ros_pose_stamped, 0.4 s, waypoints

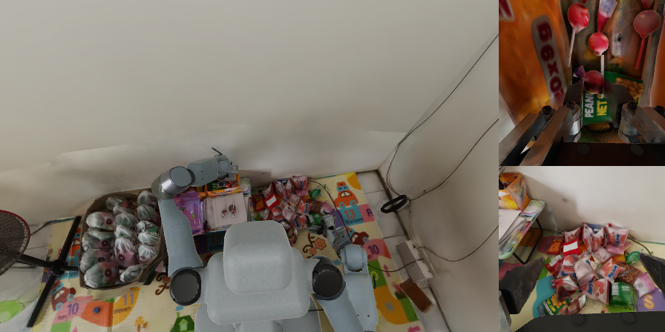R 303 -311 386, 78 26 -57, 32 -95 0, 101. L 581 148 235, 13 10 -99, -99 -2 -13, 22. Camera -86 18 1635, 48 -3 -88, -8 -100 -1
right_pose: {position: {x: 0.3026, y: -0.3113, z: 0.3855}, orientation: {x: -0.874, y: -0.144, z: -0.458, w: 0.074}}
right_gripper: {position: 0.1014}
left_pose: {position: {x: 0.5813, y: 0.1480, z: 0.2352}, orientation: {x: -0.712, y: 0.697, z: -0.013, w: 0.081}}
left_gripper: {position: 0.0224}

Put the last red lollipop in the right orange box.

left_pose: {position: {x: 0.5837, y: 0.1474, z: 0.2352}, orientation: {x: -0.714, y: 0.694, z: -0.016, w: 0.086}}
left_gripper: {position: 0.0350}
